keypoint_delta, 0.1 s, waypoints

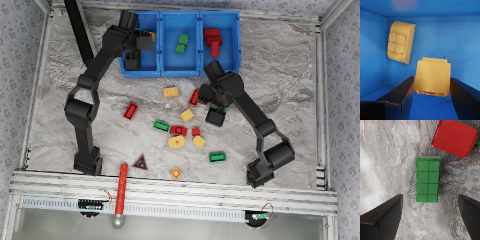R 148 1145 295, 0 100 0, 36 0 93, 52. L -168 1143 533, 14 92 37, 2 37 -93, 30. Camera 1223, 0 98 20, 100 0 0

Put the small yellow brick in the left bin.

R500507500502500504498499496 L500503503499490527501512472
